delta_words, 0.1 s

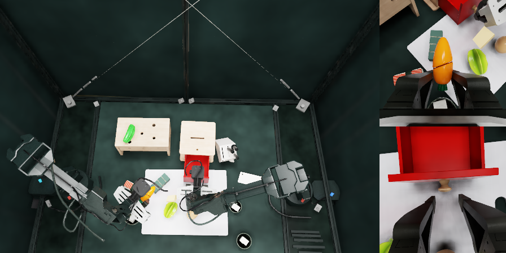R 31 1249 288, 3 86 50, 100 0 -5, 34. L -170 1177 230, 37 82 43, 73 2 -68, 26. Camera 1300, 0 91 41, 100 0 0

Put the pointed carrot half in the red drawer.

R left 14 up 41 near 8 tipnear 6 cw 3 tipleft 1 open 21 L tipaway 0 close 12
